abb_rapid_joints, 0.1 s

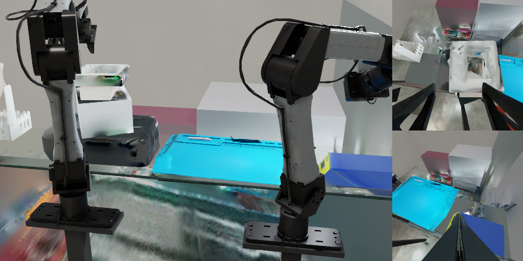R joints -48 76 68 -49 -52 -50, 302 -387 259, 81 28 -52, 32 -95 -1, 0. L joints 21 84 105 -72 8 9, 336 358 346, 62 10 -77, 17 -99 0, 77. Camera -841 -181 580, 92 16 -36, 17 -99 0
T_ROB_R: MoveAbsJ [-48.2,76.2,67.9,-48.9,-52.4,-50.3], vmax, fine, tool0;
T_ROB_R: g_MoveTo 0.0;
T_ROB_L: MoveAbsJ [21.4,84.4,105.2,-72.3,7.7,9.1], vmax, fine, tool0;
T_ROB_L: g_MoveTo 77.5;

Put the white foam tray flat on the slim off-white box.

T_ROB_L: MoveAbsJ [21.7,83.9,104.6,-73.3,8.0,10.4], vmax, fine, tool0;
T_ROB_L: g_MoveTo 78.4;
